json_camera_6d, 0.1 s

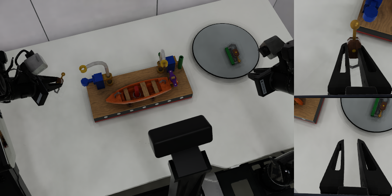R 283 -65 834, -37 -22 90, 85 -46 24, 20. L -261 -45 925, 66 -15 73, 58 73 -37, 17. Camera 902, 0 -45 -89
{"right": {"position": [0.283, -0.065, 0.834], "rotation": [-0.367, -0.859, -0.358, 0.853, -0.464, 0.239], "gripper": 0.020}, "left": {"position": [-0.261, -0.045, 0.925], "rotation": [0.477, -0.666, -0.574, 0.576, 0.730, -0.368], "gripper": 0.017}}

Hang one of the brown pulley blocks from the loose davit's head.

{"right": {"position": [0.283, -0.065, 0.834], "rotation": [-0.366, -0.859, -0.358, 0.853, -0.464, 0.238], "gripper": 0.021}, "left": {"position": [-0.254, -0.069, 0.926], "rotation": [0.361, -0.635, -0.683, 0.612, 0.714, -0.340], "gripper": 0.000}}
